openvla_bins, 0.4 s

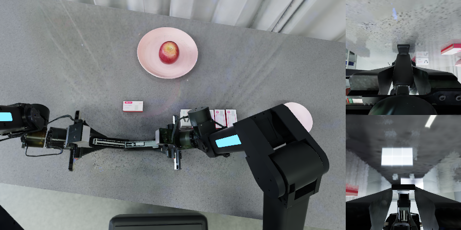R -52 99 710, -85 19 48, 2 94 -33, 33. L -213 83 646, 83 16 53, -3 -94 33, 32. Camera 715, 6 -33 -94

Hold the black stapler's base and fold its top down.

128 128 128 129 127 128 82 144 123 115 127 119 131 84
